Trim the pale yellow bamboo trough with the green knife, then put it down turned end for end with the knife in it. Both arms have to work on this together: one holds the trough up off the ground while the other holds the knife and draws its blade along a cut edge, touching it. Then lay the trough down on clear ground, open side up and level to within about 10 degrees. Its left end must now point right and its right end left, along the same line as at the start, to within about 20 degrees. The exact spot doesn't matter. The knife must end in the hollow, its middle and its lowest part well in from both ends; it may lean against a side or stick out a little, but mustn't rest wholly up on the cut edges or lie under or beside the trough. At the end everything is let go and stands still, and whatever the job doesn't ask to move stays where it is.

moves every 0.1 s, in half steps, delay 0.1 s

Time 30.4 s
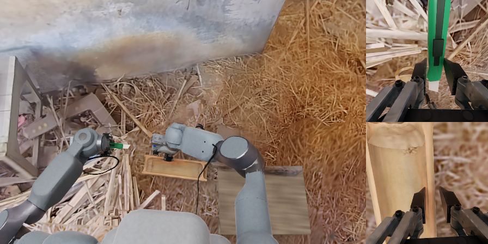C570 R481871343482598495512507599025e550733309 L426833347509597523505476597024e373753252

R507440496
R505448496
R513464495500500500500e537480504 L527510493498502501490
R528468495500504500500 L554518484
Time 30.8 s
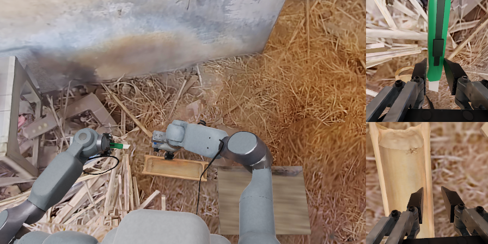C570 R483862343482598496512507599028e556728310 L427833347508597523505476597024e374754253

R537462502500508500500 L574524476496504499490
R546468505500510500505 L573522477494504500490
R558476508503512501505 L572520482494504500490
R572480511502514499500 L569522480494504500490
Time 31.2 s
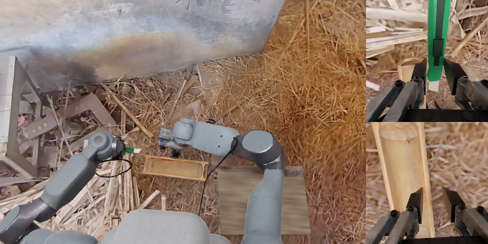C570 R493856346482598499520505598032e565724310 L441838342508598520507480598024e380759256

R569480510502514499505e547464496 L567524479494504500490e543534513
R563480512502514499500e541460496 L567524479494502500490e544534510
R572484511502512499500 L569524478494502500490
R547492503500508500500 L542516486
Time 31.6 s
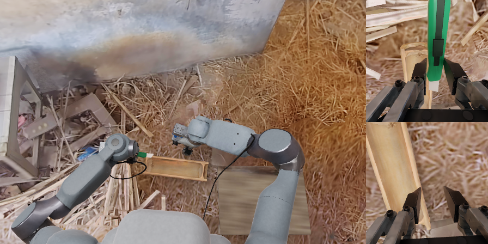C570 R507852349482598502530503595036e575718308 L454842338508598516508484598024e388765259

R546490503502508499500 L542516488
R553484505502512499500e525462498 L552520484496502501490
R574482513502516499500e530452496 L572524475493504498490
R549488508501506497500 L542514488
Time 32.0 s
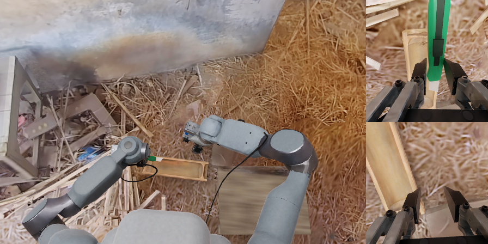C570 R517849351483598505538502593036e582713306 L465845335508599513510486599024e394769262

R548492505499508498505 L538516489496502501490e537522502
R555486506500510500506 L550522487496502501490e550526504
R575482514502514499500e531464487 L571526480493504498490
R545490508502510499500e508466499 L537520485
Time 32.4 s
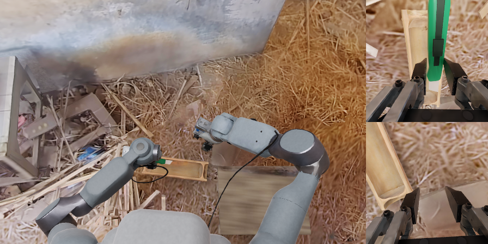C570 R529847354484598507545501589042e587708305 L474849333508599510511489599024e402773263

R546490505501508497500 L538522493
R557488506502510499500 L549530494
R568484513502514499500 L561532487e562528489
R546490505500510500500e511476494 L537524491e548522486
